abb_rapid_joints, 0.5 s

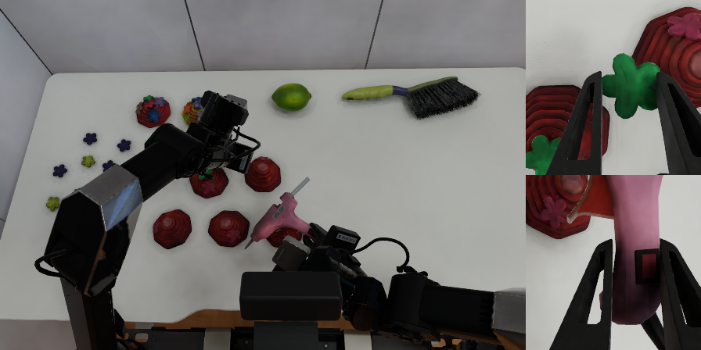R joints 73 89 -53 10 -38 -14, 199 -43 142, 73 34 -59, 68 -46 58, 24. L joints -33 114 -91 34 7 -9, 386 103 92, 47 -19 -86, -38 -93 0, 28. Camera -13 -1 846, 42 6 -91, 2 -100 -5
T_ROB_R: MoveAbsJ [73.4,89.0,-53.4,10.1,-37.7,-13.8], vmax, fine, tool0;
T_ROB_R: g_MoveTo 23.7;
T_ROB_L: MoveAbsJ [-32.6,113.7,-90.5,33.9,6.5,-9.1], vmax, fine, tool0;
T_ROB_L: g_MoveTo 28.2;

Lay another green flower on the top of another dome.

T_ROB_R: MoveAbsJ [74.3,88.5,-52.9,10.5,-37.9,-13.7], vmax, fine, tool0;
T_ROB_R: g_MoveTo 0.0;
T_ROB_L: MoveAbsJ [-33.9,114.7,-89.0,31.7,6.5,-9.2], vmax, fine, tool0;
T_ROB_L: g_MoveTo 10.0;
